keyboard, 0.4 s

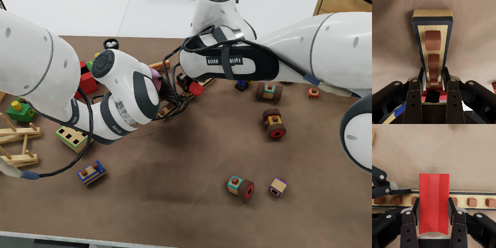R -11 657 666, -20 97 16, 68 2 73, 44. L -50 681 629, 42 80 42, -71 0 71, 31. Camera 703, -3 79 61, 100 4 0

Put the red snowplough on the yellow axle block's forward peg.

R> d1 r1 s1 j4 x40 L> x31
